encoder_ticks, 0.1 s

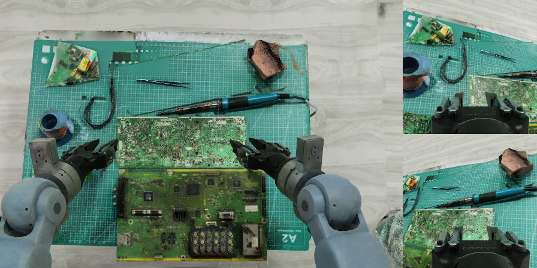R joints -69 73 14 94 37 -41 -2, 423 -80 70, 50 46 -73, 21 -89 -41, 43. L joints 75 -70 -23 -98 -42 42 -7, 416 198 69, 56 -27 -79, -1 -95 32, 41. Camera 115 -4 1403, 24 1 -97, 3 -100 0
1261,2877,2207,3112,2464,1580,2029,43,2899,1257,1782,934,1565,2526,1973,41

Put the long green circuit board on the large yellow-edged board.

1368,2803,2061,3116,2801,1577,2383,44,2782,1375,1934,973,1286,2525,1804,40
